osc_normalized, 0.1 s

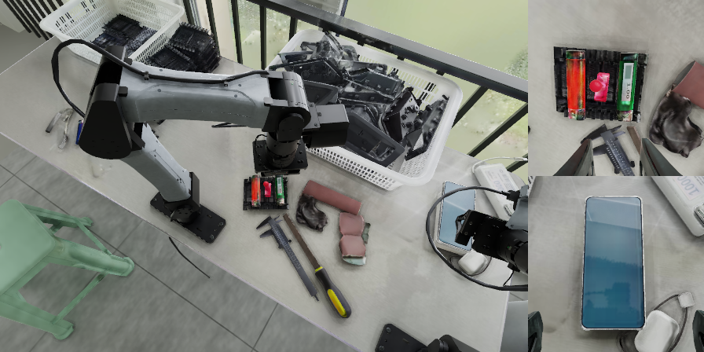R 270 -276 135, 60 13 -79, 21 -98 -1, 95. L 160 146 139, 10 10 -99, 61 -79 -2, 30. Camera -114 2 695, 39 26 -88, 54 -84 -1

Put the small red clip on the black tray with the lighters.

[0.000, 0.000, 0.000, 0.000, 0.000, 0.000, -0.95, 0.000, 0.000, 0.000, 0.000, 0.000, 0.000, 0.38]
